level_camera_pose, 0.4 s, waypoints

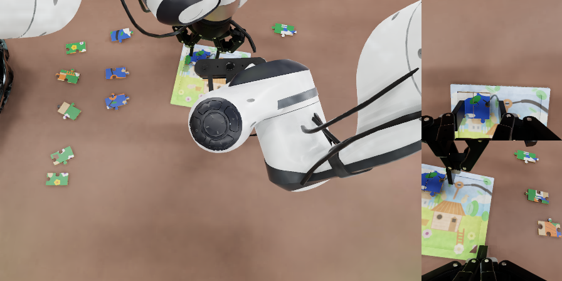R 72 846 363, 16 88 44, 99 -16 -3, 0. L -2 839 490, -8 100 2, 98 8 -17, 50. Camera 866, 1 94 33, 100 -1 0
R518712341516588544599484497000 L499710372492600502598508483050

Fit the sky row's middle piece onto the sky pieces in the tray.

R518712341515589544599484497000 L499703372492600502598509483050
